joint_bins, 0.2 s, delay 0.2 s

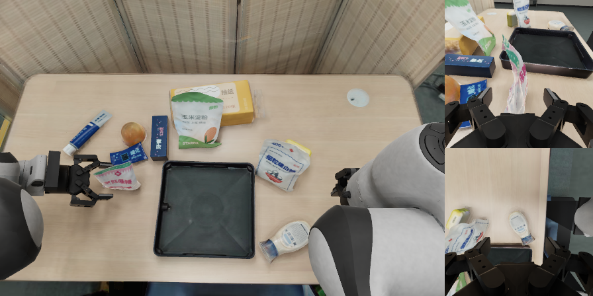R joints 1 -40 1 -154 -1 113 45, 329 -244 293, -2 -3 -100, -100 -4 2, 85. L joints -6 30 38 -130 -70 95 116, 441 307 79, 15 -85 -50, -99 -17 0, 79. Camera 217 -17 877, 39 2 -92, 4 -100 0

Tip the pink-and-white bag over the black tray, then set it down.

128 128 128 128 128 128 128 255 130 122 139 133 140 118 123 255
